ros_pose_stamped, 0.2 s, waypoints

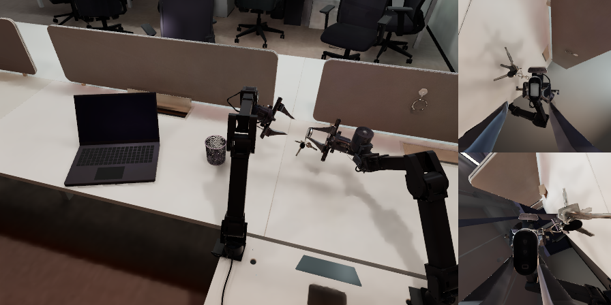R 459 121 177, 21 98 5, -53 16 -83, 35. L 468 215 189, 20 -88 -43, 54 -27 80, 62. Camera -523 171 939, 71 20 -68, 27 -96 0
right_pose: {position: {x: 0.4591, y: 0.1212, z: 0.1774}, orientation: {x: -0.634, y: 0.266, z: 0.133, w: 0.714}}
right_gripper: {position: 0.0351}
left_pose: {position: {x: 0.4675, y: 0.2148, z: 0.1891}, orientation: {x: 0.794, y: 0.294, z: -0.072, w: 0.527}}
left_gripper: {position: 0.0623}

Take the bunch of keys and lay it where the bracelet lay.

right_pose: {position: {x: 0.4577, y: 0.1238, z: 0.1804}, orientation: {x: -0.623, y: 0.260, z: 0.140, w: 0.725}}
right_gripper: {position: 0.0000}
left_pose: {position: {x: 0.4682, y: 0.2029, z: 0.1932}, orientation: {x: 0.781, y: 0.287, z: -0.082, w: 0.548}}
left_gripper: {position: 0.0631}
